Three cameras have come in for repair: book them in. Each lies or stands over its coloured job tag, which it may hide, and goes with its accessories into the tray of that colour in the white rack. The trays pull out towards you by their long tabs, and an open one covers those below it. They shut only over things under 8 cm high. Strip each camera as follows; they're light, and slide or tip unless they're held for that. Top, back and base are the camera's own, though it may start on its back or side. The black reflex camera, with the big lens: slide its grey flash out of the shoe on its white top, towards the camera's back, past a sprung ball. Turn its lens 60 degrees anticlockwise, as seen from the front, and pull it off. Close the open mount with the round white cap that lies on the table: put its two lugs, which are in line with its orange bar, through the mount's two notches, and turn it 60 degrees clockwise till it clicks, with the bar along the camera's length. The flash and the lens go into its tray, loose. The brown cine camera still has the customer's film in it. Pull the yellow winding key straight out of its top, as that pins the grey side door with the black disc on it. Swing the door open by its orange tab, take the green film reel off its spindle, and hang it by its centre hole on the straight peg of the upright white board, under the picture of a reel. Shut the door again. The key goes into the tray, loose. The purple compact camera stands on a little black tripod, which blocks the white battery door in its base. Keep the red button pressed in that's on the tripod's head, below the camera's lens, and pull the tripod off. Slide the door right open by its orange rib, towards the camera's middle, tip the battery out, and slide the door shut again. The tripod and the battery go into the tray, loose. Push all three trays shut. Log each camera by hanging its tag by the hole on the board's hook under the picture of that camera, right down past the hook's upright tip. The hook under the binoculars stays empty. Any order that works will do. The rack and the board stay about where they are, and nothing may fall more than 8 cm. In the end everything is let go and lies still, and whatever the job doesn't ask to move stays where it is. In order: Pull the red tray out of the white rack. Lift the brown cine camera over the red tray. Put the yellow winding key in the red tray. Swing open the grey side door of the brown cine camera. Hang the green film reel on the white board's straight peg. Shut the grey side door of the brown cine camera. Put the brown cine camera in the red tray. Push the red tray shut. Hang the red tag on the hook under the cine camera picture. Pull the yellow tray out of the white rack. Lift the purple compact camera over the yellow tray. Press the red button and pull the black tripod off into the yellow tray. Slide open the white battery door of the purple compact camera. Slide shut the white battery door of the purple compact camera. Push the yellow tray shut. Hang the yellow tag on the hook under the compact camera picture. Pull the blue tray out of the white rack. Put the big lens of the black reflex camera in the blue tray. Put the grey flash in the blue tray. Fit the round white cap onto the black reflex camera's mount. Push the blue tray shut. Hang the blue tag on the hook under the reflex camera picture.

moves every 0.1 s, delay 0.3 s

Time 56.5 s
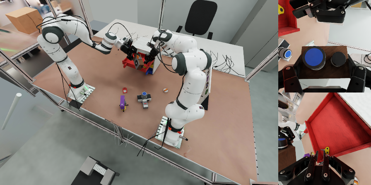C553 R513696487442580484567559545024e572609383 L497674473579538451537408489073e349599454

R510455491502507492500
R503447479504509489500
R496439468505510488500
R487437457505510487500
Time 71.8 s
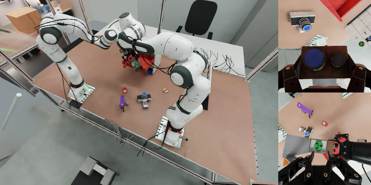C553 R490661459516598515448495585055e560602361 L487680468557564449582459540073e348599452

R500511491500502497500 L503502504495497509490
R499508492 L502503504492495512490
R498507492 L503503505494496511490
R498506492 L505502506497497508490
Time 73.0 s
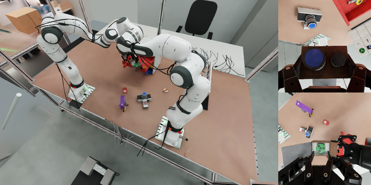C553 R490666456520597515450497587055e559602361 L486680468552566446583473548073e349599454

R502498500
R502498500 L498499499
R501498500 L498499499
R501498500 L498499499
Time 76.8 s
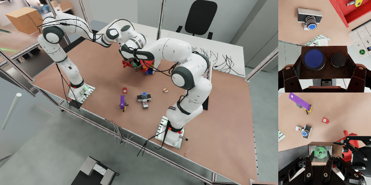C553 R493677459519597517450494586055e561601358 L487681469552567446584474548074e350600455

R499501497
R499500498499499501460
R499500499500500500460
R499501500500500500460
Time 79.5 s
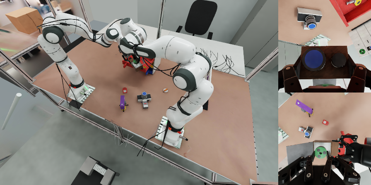C553 R492665455517597518449493586048e562601355 L487680469552567446584474548073e350600454

R498502504
R499502503
hold
hold
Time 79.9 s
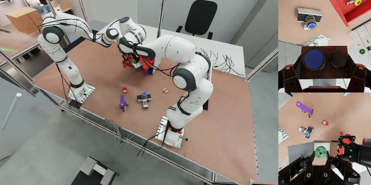C553 R491664455516597517449493586048e562601356 L487681469552567446584474548073e350600454

R502498500
R502498499
R502499500
R503499500
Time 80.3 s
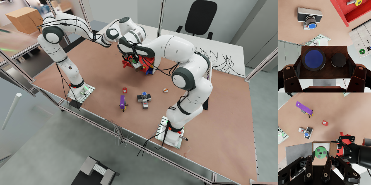C553 R490665456516597517449494586048e561601357 L487681469552567446584474548073e350600454

R503499500
R503499500
R502499499
R502500499
R502500499
R502500499
R504494504501506498490
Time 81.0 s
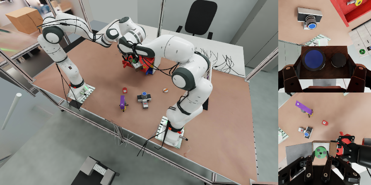C553 R491665456517597517449493586048e561601357 L487681469552566446584474548073e350600454

R506487510501511496490
R509480517500518495490
R507477523500522495490
R508481528499524495490
R509485529499525494490
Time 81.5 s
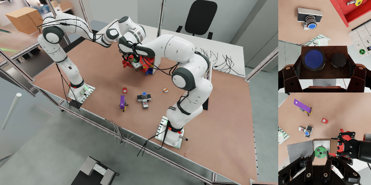C553 R494662456521596518456493589048e561601358 L487681469552567446584474548073e350600455

R513491527500525494490
R516493524501525493490
R522496519502525493490
R526496514503525493490
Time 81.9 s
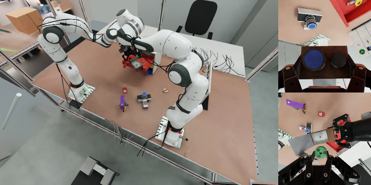C553 R501654461533594513479494598048e558604366 L487681469552567446584474548073e350600455

R530499510504524492490
R534501507504524491490
R537504504505523491490
R540507502506523490490
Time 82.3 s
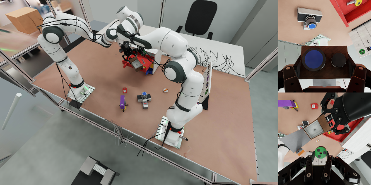C553 R511651465545589505509490599048e555607373 L487681469552567446584474548073e350600455

R527508502504516493490
R530512499504515493490
R534514496504515492490
R532514495504512492490
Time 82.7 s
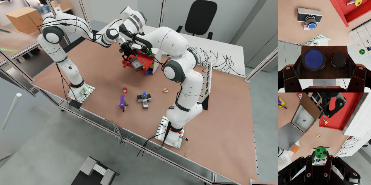C553 R522650465553585499529482594048e555608375 L487681469552567446584474548073e350600455

R537515491504513491490
R542515488505514491490
R540513487505512492490
R543515486506512492490
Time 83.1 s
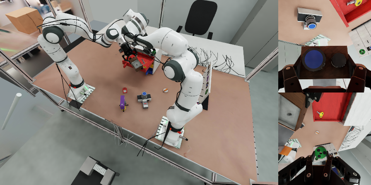C553 R530652465559581495543475587048e556608375 L487681469552567446584474548073e350600455

R545517484507513491490
R542518486507512492490
R543521485507511491490
R544523485508511491490
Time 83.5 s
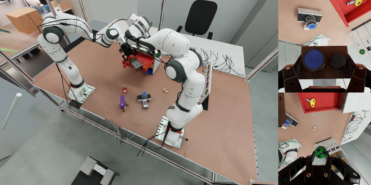C553 R541655462565575490553465578048e558606372 L487681469552567446584474548073e350600455

R542523486507510492490
R543524484508510492490
R545525483508510491490
R543524483509509492490
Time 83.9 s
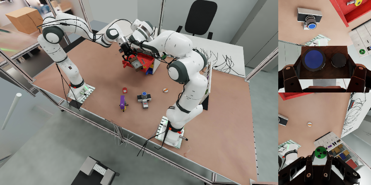C553 R553658457571569485559454566048e561604368 L487681469552567446584474548073e350600455

R543526481509509491490
R544527480509509491490
R543527480509509491490
R543529479509509491490
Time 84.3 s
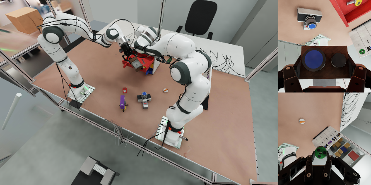C553 R565663453576562481561442554048e564602364 L487681469552567446584474548073e350600455

R542530479509509491490
R541529479509508492490
R540530478510508491490
R540531476510507491490
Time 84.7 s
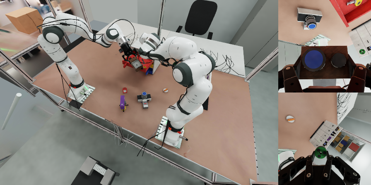C553 R578670447581554476559428538048e566601360 L487681469552567446584474548073e350600455

R539531476510507491490
R538532475510507491490
R538533474510507491490
R536532475510506491490
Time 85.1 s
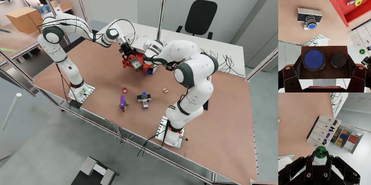C553 R587676442584547473553419526048e568601358 L487681469552567446584474548073e350600455

R535533474510506491490
R535534473511506490490
R532533474510506491490
R531535473511506491490
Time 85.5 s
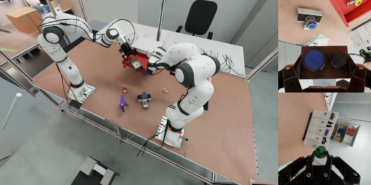C553 R598685434587538470543410510048e569600358 L487681469552567446584474548073e350600455

R530537473511506490490
R528536475510505491490
R526539475509506490490
R525542474510506489490
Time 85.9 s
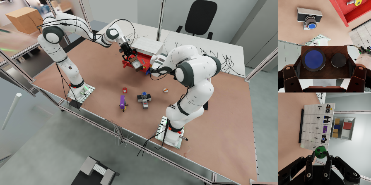C553 R606692428589531468532405497048e569600358 L487681469552566446584474548073e350600455

R522541477509505490490
R521544475509505489490
R520545473510506488490
R517541475508505489490
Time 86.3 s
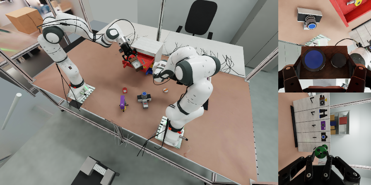C553 R613700420591524466519403483048e569601361 L487681469552566446584474548073e350600455

R515540476508505490490
R513538478507504491490
R511533481506503493490
R515525483503502497490
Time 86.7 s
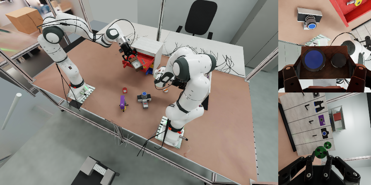C553 R617709413592515463504404471048e569604370 L487681469552566446584474548073e350600455

R518518486
R520513486
R516510488499502503490
R515509487499502503490
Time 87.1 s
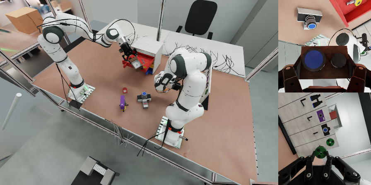C553 R620717409592509462494407464048e568607378 L487681469552566446584474548073e350600455

R513509488499501503490
R513509487499501503490
R514510486499501503490
R514509486499501503490
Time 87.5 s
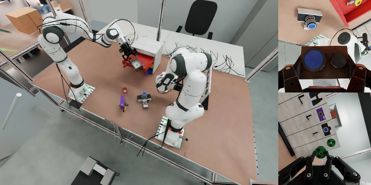C553 R623717408592508461493407464048e569607378 L487681469552566446584474548073e350600455

R513509487499501503490
R510509488499501504490
R508508489499500504490
R506508490499500504490
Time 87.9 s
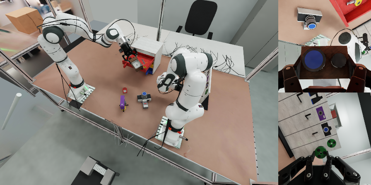C553 R626717408592508461493407464048e570607379 L487681469552566446584474548073e350600455

R505507490499500504490
R505507490499501504490
R505507490499501504490
R505505491499501503490
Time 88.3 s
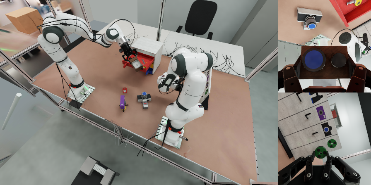C553 R627718407592508461493407465048e570607379 L487681469552566446584474548073e350600455

R503502493
R501500497
R500499499
hold
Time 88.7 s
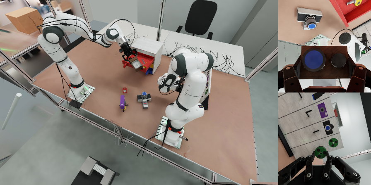C553 R628720405591509460495406465048e570607378 L487681469552566446584474548073e350600455

hold
hold
hold
hold
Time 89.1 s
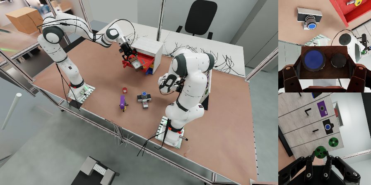C553 R628719404591510461495407465048e571606377 L487681469552566446584474548073e350600455

hold
R500501502
R501501504
R501501504
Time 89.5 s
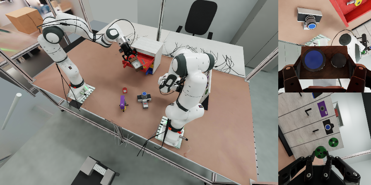C553 R628719404591510461496406465048e571606377 L487681469552566446584474548073e350600455

R500501503
R500501503
R500501503
R500501503
R500501503
R500501503
R500501502
R500502501
hold
R500502500
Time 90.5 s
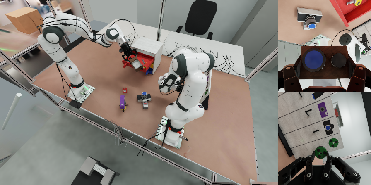C553 R628719405591510461496406465048e571606377 L487681469552566446584474548073e350600455

hold
R502501499500499499490
R503501499501497499490
R504501498501496499490
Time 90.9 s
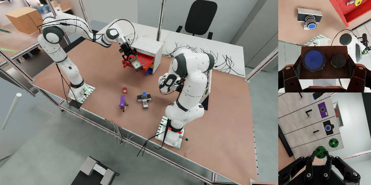C553 R628719405591510461496406465048e571606377 L487681469552566446584474548073e350600455

R505501496502496499490
R506501493502497499490
R506501491
R506500491
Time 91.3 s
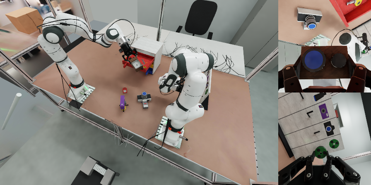C553 R629720406592510462496406466048e571607378 L487681469552566446584474548073e350600455

R506500491
R507500491
R507500491
R507500490
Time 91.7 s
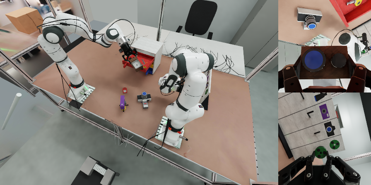C553 R630720406593509463496406467048e571607378 L487681469552566446584474548073e350600455

R508500489
R508500489
R508500489
R508500489
R508500489
R508500489
R507499489
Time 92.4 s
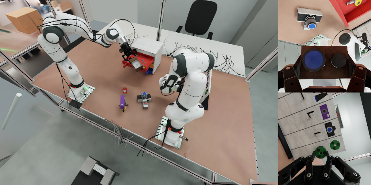C553 R631720406593509464496406466048e571607378 L487681469552566446584474548073e350600455

R506499489
R505499490
R504498491
R503498492
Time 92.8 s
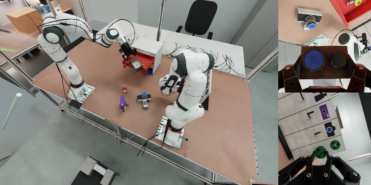C553 R632721406593509465496406466048e571607378 L487681469552566446584474548073e350600455

R502497494
R501497495
R500497496
R499497497
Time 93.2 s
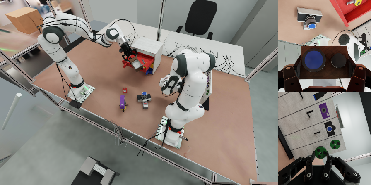C553 R633721404593510465496407465048e572606377 L487681469552566446584474548073e350600455

R499498498
R499498499
R499498499
hold
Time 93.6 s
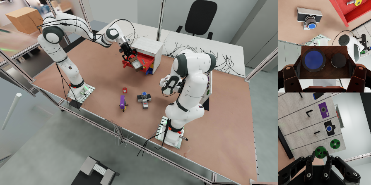C553 R633721404593510465496407464048e572606376 L487681469552566446584474548073e350600455

hold
R498498502
R496498506
R495499506
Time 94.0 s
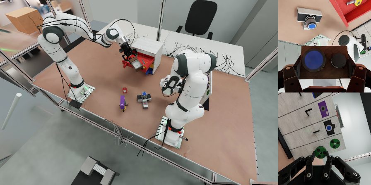C553 R634721402593510464496407464048e572606376 L487681469552566446584474548073e350600455

R495499506
R495499506
R493499506500497500490
R490499505499496499490
R490499503499496499490
R493499500499497499490
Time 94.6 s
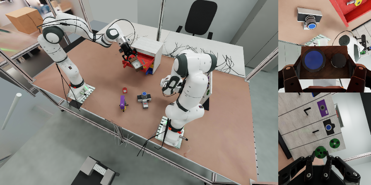C553 R634720402593510464496407464048e572606375 L487681469552566446584474548073e350600455

R496500497
R498501496
R499501495
R499501495
